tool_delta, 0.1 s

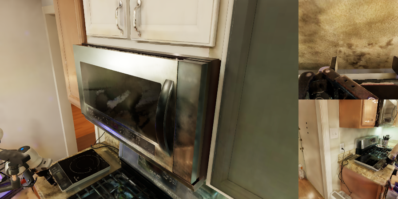R -642 987 1068, 27 92 28, -67 -3 74, 88. Camera 1008, 0 35 94, 100 0 0

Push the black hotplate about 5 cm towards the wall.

R467498498500492498500
